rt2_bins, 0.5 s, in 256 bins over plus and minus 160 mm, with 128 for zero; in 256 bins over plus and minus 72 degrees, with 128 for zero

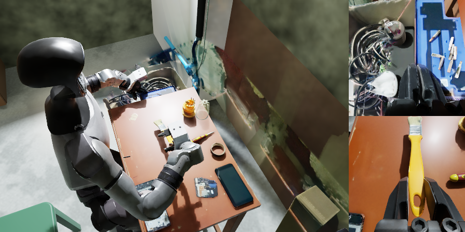R 253 -44 85, -6 68 -73, 100 8 -1, 18. L 257 316 -18, 68 1 -73, -3 -100 -4, 2. Camera 71 -520 913, 22 57 -79, 93 -36 0

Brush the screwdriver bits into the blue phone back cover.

0 128 128 127 128 128 128 255 128 128 128 128 128 128 255
